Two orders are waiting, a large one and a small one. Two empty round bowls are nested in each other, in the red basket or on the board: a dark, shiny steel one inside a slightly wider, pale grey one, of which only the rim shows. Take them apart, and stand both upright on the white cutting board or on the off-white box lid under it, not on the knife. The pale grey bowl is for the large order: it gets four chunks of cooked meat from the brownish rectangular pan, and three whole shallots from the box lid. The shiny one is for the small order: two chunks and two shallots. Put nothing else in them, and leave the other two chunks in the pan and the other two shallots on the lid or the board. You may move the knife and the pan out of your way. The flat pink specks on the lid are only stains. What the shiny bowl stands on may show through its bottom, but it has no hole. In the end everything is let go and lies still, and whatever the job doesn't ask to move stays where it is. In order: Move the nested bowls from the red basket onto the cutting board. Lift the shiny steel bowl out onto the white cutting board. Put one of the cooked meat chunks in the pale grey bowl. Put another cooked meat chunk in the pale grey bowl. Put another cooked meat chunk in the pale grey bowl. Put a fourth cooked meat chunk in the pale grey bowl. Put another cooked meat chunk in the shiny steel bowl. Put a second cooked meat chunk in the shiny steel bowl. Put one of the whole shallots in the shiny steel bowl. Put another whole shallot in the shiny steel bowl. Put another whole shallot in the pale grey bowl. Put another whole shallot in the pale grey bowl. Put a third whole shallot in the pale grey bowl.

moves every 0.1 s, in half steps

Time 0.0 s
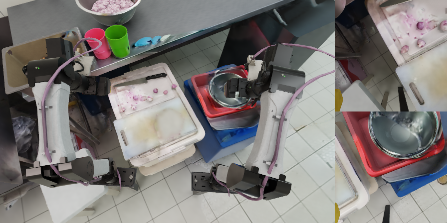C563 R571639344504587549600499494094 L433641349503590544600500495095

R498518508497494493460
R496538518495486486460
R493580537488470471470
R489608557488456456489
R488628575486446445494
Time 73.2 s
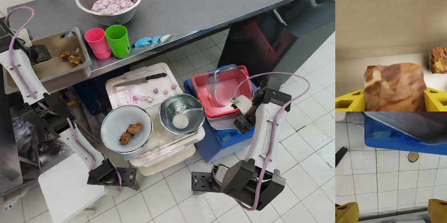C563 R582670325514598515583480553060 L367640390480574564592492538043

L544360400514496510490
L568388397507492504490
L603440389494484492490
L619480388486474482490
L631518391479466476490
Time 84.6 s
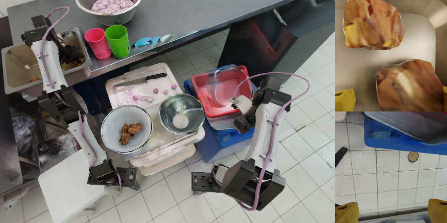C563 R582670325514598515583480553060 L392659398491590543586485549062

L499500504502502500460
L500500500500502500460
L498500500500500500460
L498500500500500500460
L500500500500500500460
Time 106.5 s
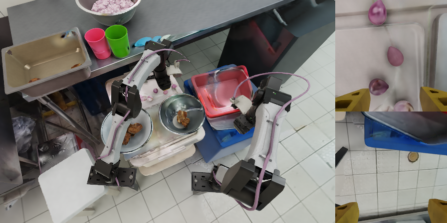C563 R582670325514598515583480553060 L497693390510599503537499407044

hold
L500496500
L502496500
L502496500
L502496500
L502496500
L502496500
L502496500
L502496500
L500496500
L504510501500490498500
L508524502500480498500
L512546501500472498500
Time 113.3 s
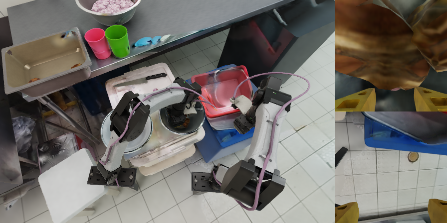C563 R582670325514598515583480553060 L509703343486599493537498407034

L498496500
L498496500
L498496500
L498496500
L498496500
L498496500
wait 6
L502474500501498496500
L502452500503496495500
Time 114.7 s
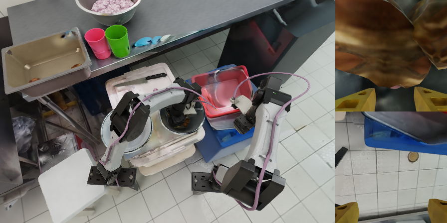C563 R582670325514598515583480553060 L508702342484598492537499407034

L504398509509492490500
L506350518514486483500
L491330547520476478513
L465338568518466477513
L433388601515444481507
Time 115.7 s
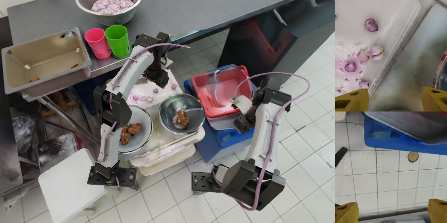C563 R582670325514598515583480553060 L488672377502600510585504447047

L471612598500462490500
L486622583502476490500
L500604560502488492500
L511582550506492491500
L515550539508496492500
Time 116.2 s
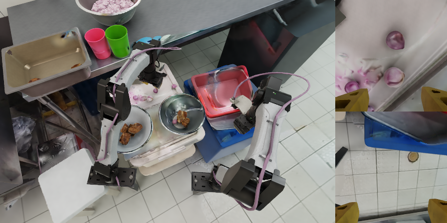C563 R582670325514598515583480553060 L482690387502600507592501460047

L513530530506498491500
L514516526506498493500
L513516522503498495500
L510516519503498495500
L510516519
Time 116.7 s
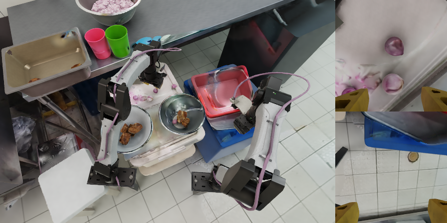C563 R582670325514598515583480553060 L483691388503600508592501460047

L508514516
L505510512
L503504507
L499498504
L500494502
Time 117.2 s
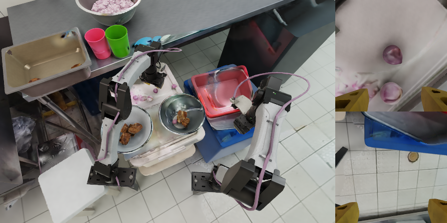C563 R582670325514598515583480553060 L484693390505599509592499461047

L498496501
L500496500
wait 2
L501514504
L504530511
L505556514
L507580514
L503584507
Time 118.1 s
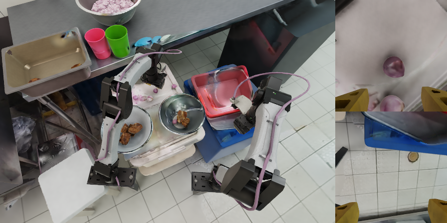C563 R582670325514598515583480553060 L485699392505599510592499461047

L501578502
L501558502
L501544502
L501538502
L499540498
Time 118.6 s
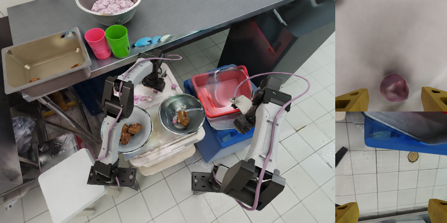C563 R582670325514598515583480553060 L486707393505599511592499461047

L497534493
L498528491
L498522491
L498520491
L496520491
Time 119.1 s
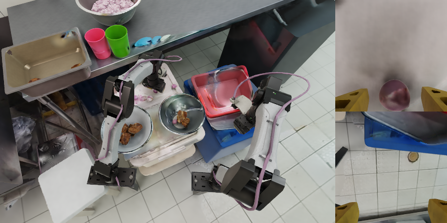C563 R582670325514598515583480553060 L486709394506599512592499461047

L496520489
L496518489
L497512493
L499506498500500502460
L500500500500500500460
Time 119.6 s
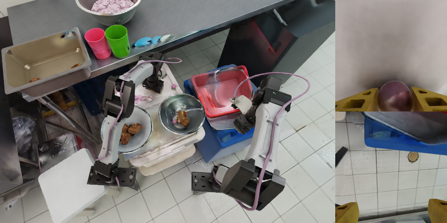C563 R582670325514598515583480553060 L485711392505599509592499461027

L500500500500500500473
L500498500500500500473
L500500500500500500473
hold
L504478493
L507458487500502500490
L515406473
L520356460500504500490
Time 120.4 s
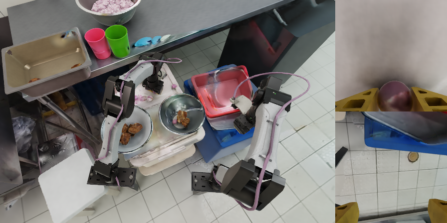C563 R582670325514598515583480553060 L485710391504600506592499461027

L531308448504506499490
L537280439507508497490
L541298405503512497490
L543330372497518497490
L549390339486528499490
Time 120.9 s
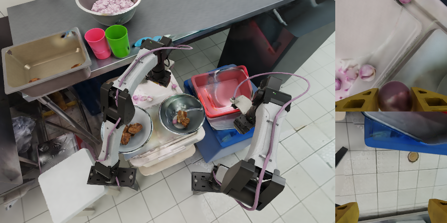C563 R582670325514598515583480553060 L496678379507599509588498453027

L560426327482536498490
L564476326473540500490
L564512332469544503490
L552562360467532511490
L539596386468520515490
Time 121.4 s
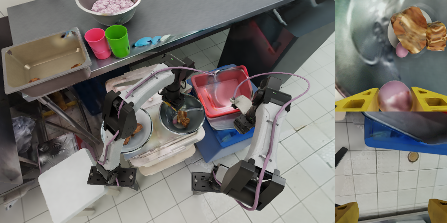C563 R582670325514598515583480553060 L509681347501599488574491433027

L525596428476508513490
L521590462483502510490
L516574483490500506490
L513558489493500504490
L511536490
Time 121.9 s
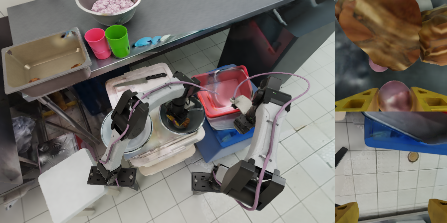C563 R582670325514598515583480553060 L511698339492597478573490432027

L511526490496500501490
L507514489
L505508489
L504506491
L506504491
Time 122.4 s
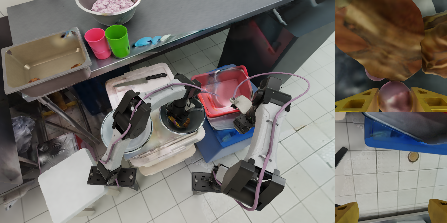C563 R582670325514598515583480553060 L512700339492597477573490433027

L506504491498502500514
L506504491498502500512
L504502493498502500511
L499500494
L497500497
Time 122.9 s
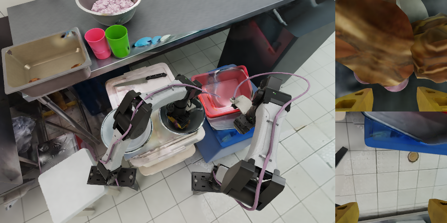C563 R582670325514598515583480553060 L513701338492597477573489432039

L495500497
L495498497
L495498497
L496498499
L496498499
L496498499
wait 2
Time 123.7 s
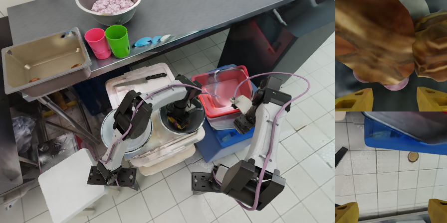C563 R582670325514598515583480553060 L513701338492597476573489432039

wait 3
L503478507503498497500
L504458511506498493500
L507408524514496485500
L511364540524494477500
L489336565531490472517
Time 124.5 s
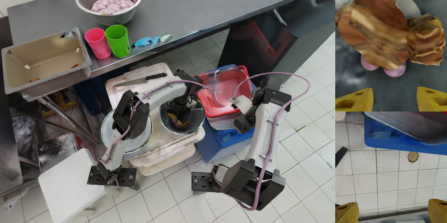C563 R582670325514598515583480553060 L514692341496598480573489433043

L464324584534486469517
L421360600533476481509
L394402610530468493500
L379454611524464504500
L376484614522464509500
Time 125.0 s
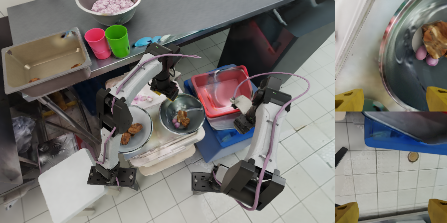C563 R582670325514598515583480553060 L497673361507600495586491449055

L388522609516472512500
L403556606509480513500
L436588590504490509500
L458602574503498507500
L479582553505502503500
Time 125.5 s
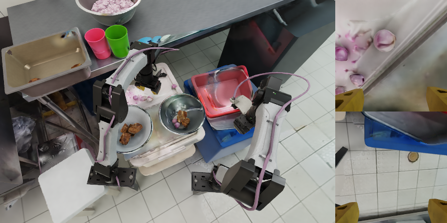C563 R582670325514598515583480553060 L479687375500600493593497463055

L492558541510504502500
L502528533512504501500
L501510529512504501500
L500504525510504500500
L499502520510502500500
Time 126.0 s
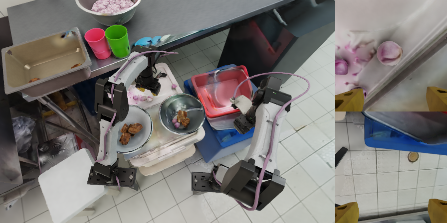C563 R582670325514598515583480553060 L479692377500600493592497462055

L502502519508502500500
L502502517508502500500
L501502515506502501500
L500502510
L499500506
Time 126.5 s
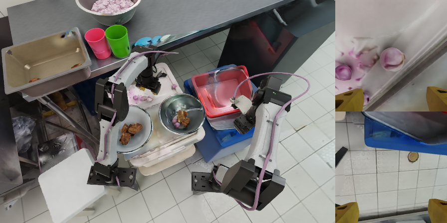C563 R582670325514598515583480553060 L479693379500600496592499461055

hold
hold
hold
L500504500502508499500
L500510500502518499500
L499526496503538497500
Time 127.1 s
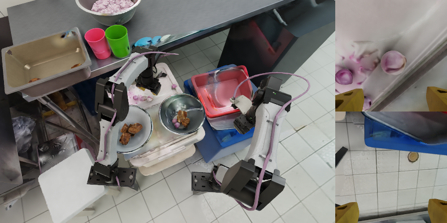C563 R582670325514598515583480553060 L479695380499600497590499456055

L496534493505556495500
L497546493507554496500
L500544502510548492500
L503530513514530491500
L506522518516518492500
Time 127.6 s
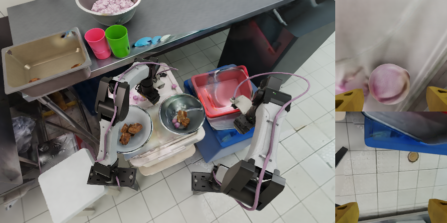C563 R582670325514598515583480553060 L477709377498600494575498434055

L506512518514508493500
L505508514512504493500
L504498511510502494500
L501494504505500495500
L501488504505500497500
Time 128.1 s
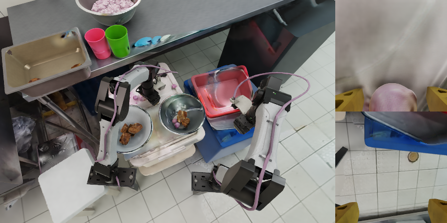C563 R582670325514598515583480553060 L478712378499600498573499431055

L500488502
L500488502
L500488500
L500488500503498497460
L500490500503498497460
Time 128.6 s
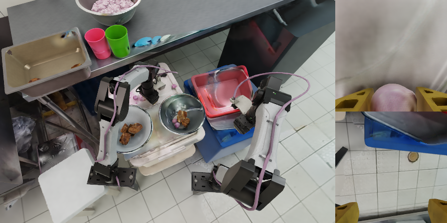C563 R582670325514598515583480553060 L478712379500600499573499431034

L500490502503498497464
L500490500500500498468
L502490500500500498468
L504492499500500498468
L504494499
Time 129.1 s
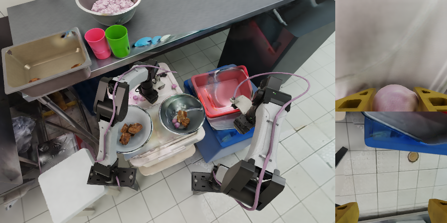C563 R582670325514598515583480553060 L477712379501600500573500432032

L502494499
hold
hold
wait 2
L497482493
L495464488
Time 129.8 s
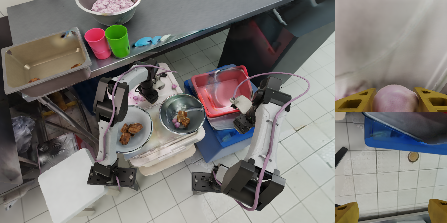C563 R582670325514598515583480553060 L477710378501600500573499432032

L487418476501502502490
L479380466501504502490
L473350459501506502490
L468340453501506504490
L459352431498506508490
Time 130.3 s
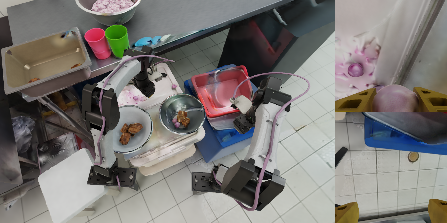C563 R582670325514598515583480553060 L475684373503600505572502430032

L449370410493508511490
L440404379493518523490
L436426363496528534490
L430468346498536543490
L431500340499542547490
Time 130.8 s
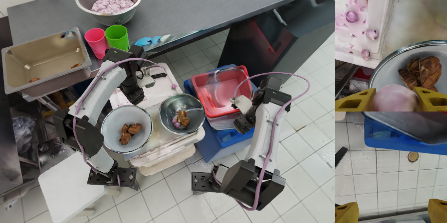C563 R582670325514598515583480553060 L465664348493599507561510421032

L423544356493540548490
L418570380489538547490
L419604419474526541490
L422626447465520535490
L441618480467512527490
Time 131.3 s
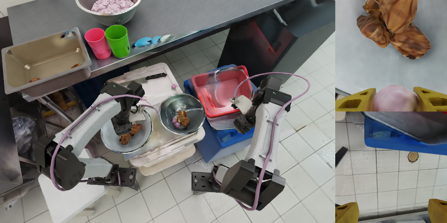C563 R582670325514598515583480553060 L450680322471595494542508410032

L453604497475510521490
L471578510482510514490
L475564509487510511490
L480548508489508512490
L481538504489506510490
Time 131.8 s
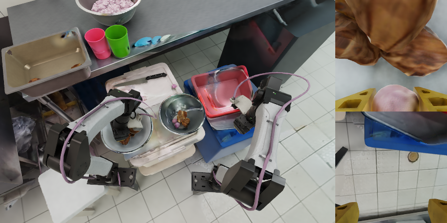C563 R582670325514598515583480553060 L445693322465593485539500408032

L485526503491504510490
L485518501494504509490
L488516499494504509514
L488514497494504509512
L489514495492502508511
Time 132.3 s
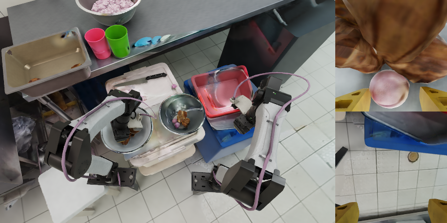C563 R582670325514598515583480553060 L445694322465592485539500408044

L489514495492502508500
L489512495494502509500
L492506498497502505500
L496502499
hold
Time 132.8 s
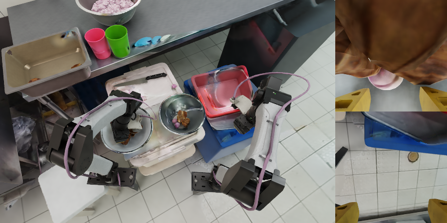C563 R582670325514598515583480553060 L444696322461591483537499407044

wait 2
L503482507502496499500
L503462513507494497500
L510416535516486494500
L516378553525478490500
L524370572532466487500
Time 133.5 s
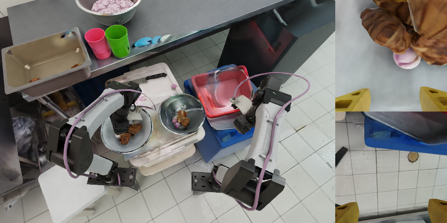C563 R582670325514598515583480553060 L446684330465593491542507410044

L526384572530456485500
L526422564525440479500
L527454560525426473500
L532474563526416469500
L540480575531412466500
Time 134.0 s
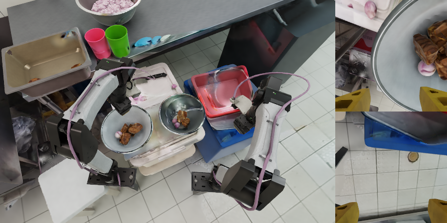C563 R582670325514598515583480553060 L449671345477597499573517434044

L545488589535410465500
L547494597540410462500
L543502595542408463500
L541506594544406461500
L539532604541422467500
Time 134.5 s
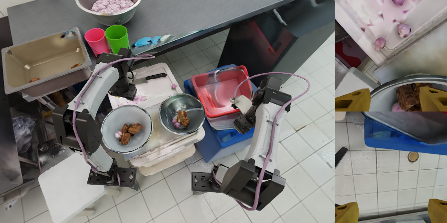C563 R582670325514598515583480553060 L455674360491599512598511483044

L537562614533438473500
L527590601525456479500
L522598589523466483500
L515570567522476485500
L515540559522482487500
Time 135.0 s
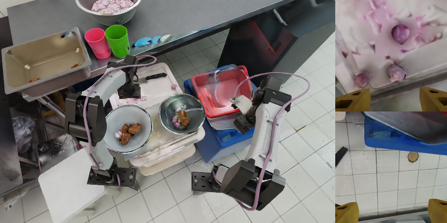C563 R582670325514598515583480553060 L457692371494598516600505507044

L515512549521488489500
L514498536517492490500
L512494526512494493500
L510494519510494492500
L508494516508496494500
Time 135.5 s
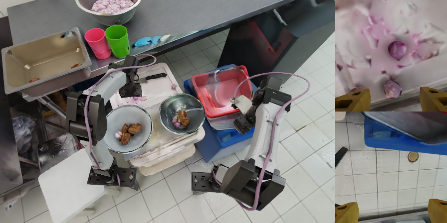C563 R582670325514598515583480553060 L458694375495597522599503510044

L509496514506496493500
L507494512505496495500
L506494510
L503496507
L503496505
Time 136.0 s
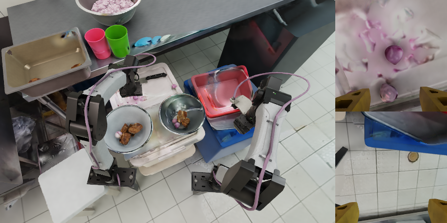C563 R582670325514598515583480553060 L459694376497597524599500512044

L501496504
L501496502
L501496502
L501496502
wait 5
L499516506
L496530516
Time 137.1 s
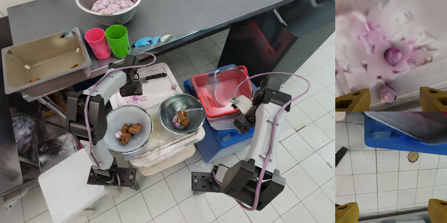C563 R582670325514598515583480553060 L459694377497597524599500512044

L496560526
L495580532
L494578527
L494572517
L495552511
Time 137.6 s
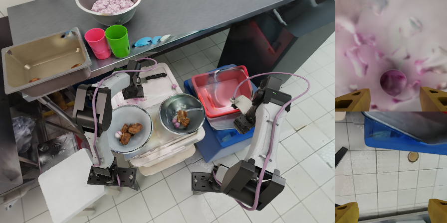C563 R582670325514598515583480553060 L459707381497597523599500513044

L498540510
L497526503
L496520499
L495514495
L496514493
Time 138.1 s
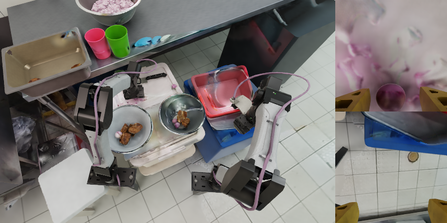C563 R582670325514598515583480553060 L459709383497597526599499514044

L496514491
L495516488
L496514491498504501460
L497508495498502500460
L500502500500502500477
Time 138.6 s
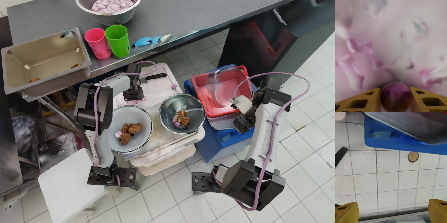C563 R582670325514598515583480553060 L458711382497597524599500512024

L500502500500502500476
L500502500500500500476
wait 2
L501484494
L501466488
L502418476
L504372464
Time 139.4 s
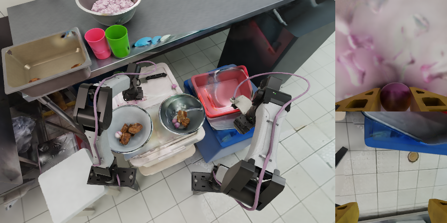C563 R582670325514598515583480553060 L458709380497598522599501511024

L508326459504498499490
L507302461511496498490
L509306447506494499490
L505320429500494502490
L489362390503484505490
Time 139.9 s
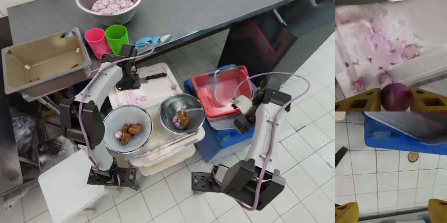C563 R582670325514598515583480553060 L460676375499596529599498512024

L473396356509476506490
L463468337513470507490
L458522348515468508490
L467584396513474507490
L480612446514480503490
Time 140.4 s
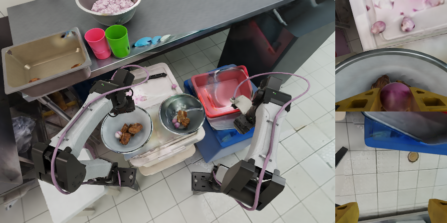C563 R582670325514598515583480553060 L454679344491595529597502523024

L491598486516484500490
L499570506521488499490
L506534520526490496490
L506518520526492496490
L504506517521494497490
